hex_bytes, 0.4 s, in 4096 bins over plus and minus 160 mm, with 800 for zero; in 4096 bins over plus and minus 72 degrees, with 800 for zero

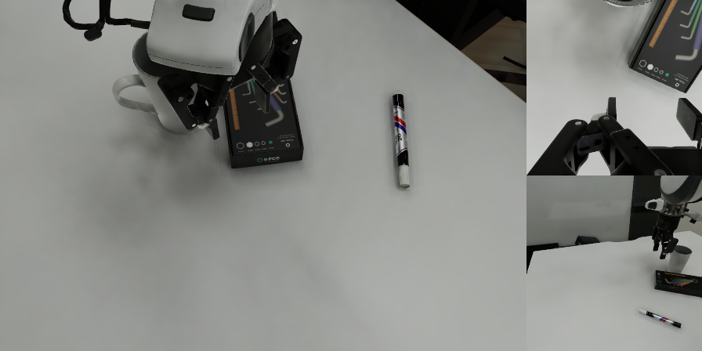R -28 441 296, 1 100 -1, 85 0 53, 61. Camera 576, 0 89 45, 100 0 0

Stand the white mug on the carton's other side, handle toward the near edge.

B207207647D38244AA3E7
